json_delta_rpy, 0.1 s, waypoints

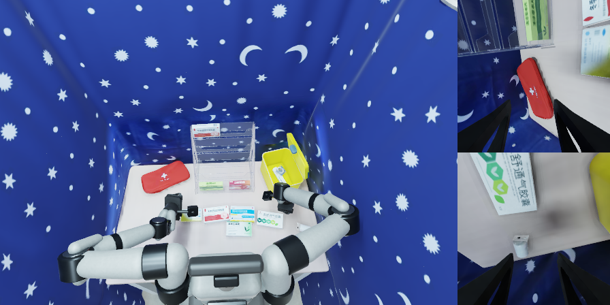R 333 -308 122, -9 -24 -97, 94 -35 0, 52. L 361 196 211, 72 -16 -68, -67 10 -74, 50. Camera -122 0 1321, 55 -3 -84, -5 -100 0

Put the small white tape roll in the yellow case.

{"right": {"position": {"x": -56.1, "y": -52.8, "z": -45.9}, "rotation": {"roll": -9.9, "pitch": 3.9, "yaw": 2.4}, "grip": 0.59}, "left": {"position": {"x": -0.8, "y": 0.7, "z": -0.7}, "rotation": {"roll": -0.1, "pitch": -0.2, "yaw": 0.1}, "grip": 0.55}}
